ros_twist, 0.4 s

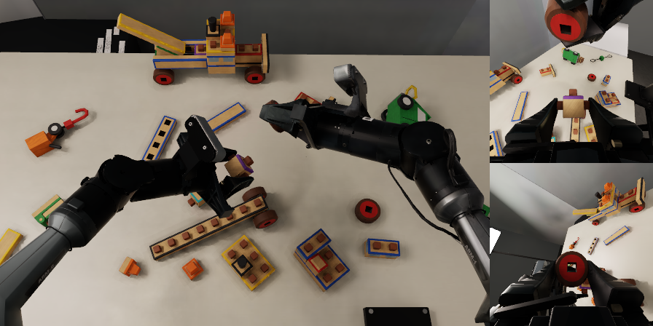R 359 -52 302, 44 83 -35, 22 -48 -85, 51. L 311 12 212, 36 -75 -55, -88 -47 7, 53. Camera 9 5 865, 43 -1 -90, 0 -100 1

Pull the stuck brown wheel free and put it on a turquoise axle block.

right_twist: {linear: {x: 0.000, y: -0.001, z: 0.003}, angular: {x: 0.01, y: 0.00, z: 0.00}}
right_gripper: {position: 0.039}
left_twist: {linear: {x: 0.013, y: 0.021, z: -0.019}, angular: {x: 0.05, y: 0.02, z: 0.05}}
left_gripper: {position: 0.041}
